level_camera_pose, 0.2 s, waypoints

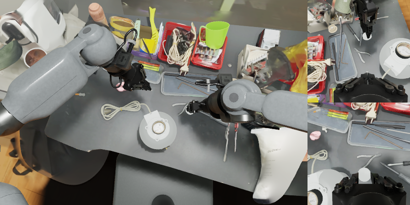R 137 891 189, -27 95 11, 96 26 10, 31. L -14 830 246, 48 87 -13, -37 7 -93, 3. Camera 1003, 0 97 23, 100 0 0
R534723297473595511596526510031 L496707311548587487463507407003

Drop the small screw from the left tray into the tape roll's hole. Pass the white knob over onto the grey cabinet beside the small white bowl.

R528719308467594513594532505019 L501705292559581494484504401000
